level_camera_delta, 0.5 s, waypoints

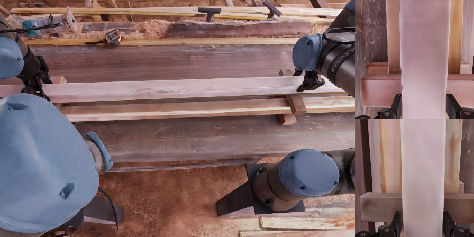R 438 614 462, 0 100 0, 6 0 -100, 53. L -412 612 408, 0 100 0, -7 0 100, 57. Camera 757, 2 89 46, 100 -3 0

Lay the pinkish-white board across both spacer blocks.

R501395500500500500534 L500395500500500500530
